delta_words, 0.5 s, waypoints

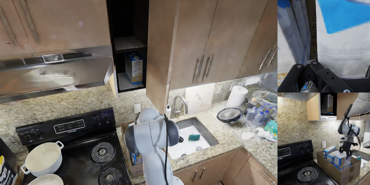R 46 1039 742, -29 95 -8, 35 3 -94, 66. Camera 1198, 0 57 82, 100 1 0

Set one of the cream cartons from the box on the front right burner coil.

R left 116 up 63 near 82 tipnear 32 cw 4 tipleft 2 close 39
